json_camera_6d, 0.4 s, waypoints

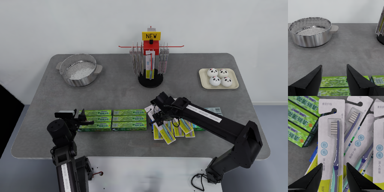R 89 113 882, -16 28 95, 86 -42 27, 32. L -303 71 816, 2 -58 81, 100 0 -3, 33. Camera 918, -2 -56 -83
{"right": {"position": [0.089, 0.113, 0.882], "rotation": [-0.477, -0.862, 0.173, 0.864, -0.423, 0.272], "gripper": 0.032}, "left": {"position": [-0.303, 0.071, 0.816], "rotation": [-0.016, -0.811, -0.585, 1.000, 0.002, -0.029], "gripper": 0.033}}

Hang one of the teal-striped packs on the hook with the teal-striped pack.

{"right": {"position": [0.081, 0.125, 0.924], "rotation": [-0.479, -0.859, 0.180, 0.865, -0.427, 0.265], "gripper": 0.032}, "left": {"position": [-0.303, 0.071, 0.816], "rotation": [-0.015, -0.810, -0.586, 1.000, 0.002, -0.030], "gripper": 0.034}}
